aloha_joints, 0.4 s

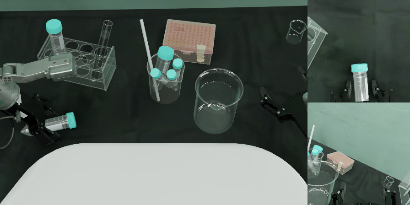R joints -9 49 -18 -104 24 -5 -6, 505 -233 148, 93 35 -9, 36 -87 33, 71. L joints -63 45 78 -69 -18 21 -58, 491 223 19, 11 -41 -91, -97 -25 0, 44. Camera -16 1 839, 57 1 -82, 1 -100 0
[-1.095, 0.786, 1.370, -1.202, -0.321, 0.372, -1.011, 0.62, -0.152, 0.861, -0.311, -1.821, 0.415, -0.090, -0.111, 1.00]

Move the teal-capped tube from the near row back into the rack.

[-1.202, 0.681, 1.479, -1.273, -0.166, 0.685, -1.042, 0.64, -0.152, 0.861, -0.311, -1.821, 0.415, -0.090, -0.111, 1.00]
